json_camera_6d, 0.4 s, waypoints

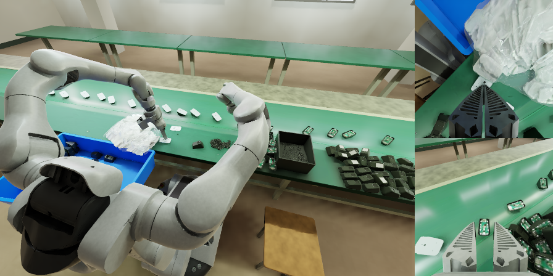R 227 -128 1062, 41 26 88, 73 49 -48, 55. L -265 -2 1019, 13 64 76, -54 -60 59, 1. Camera 751, 1 -70 -71
{"right": {"position": [0.227, -0.128, 1.062], "rotation": [0.553, -0.833, -0.012, 0.727, 0.490, -0.481], "gripper": 0.055}, "left": {"position": [-0.265, -0.002, 1.019], "rotation": [-0.835, 0.483, -0.264, -0.536, -0.603, 0.592], "gripper": 0.001}}

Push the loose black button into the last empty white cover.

{"right": {"position": [0.232, -0.118, 1.080], "rotation": [0.559, -0.829, -0.018, 0.719, 0.495, -0.488], "gripper": 0.056}, "left": {"position": [-0.249, -0.001, 1.017], "rotation": [-0.834, 0.484, -0.264, -0.536, -0.602, 0.591], "gripper": 0.000}}
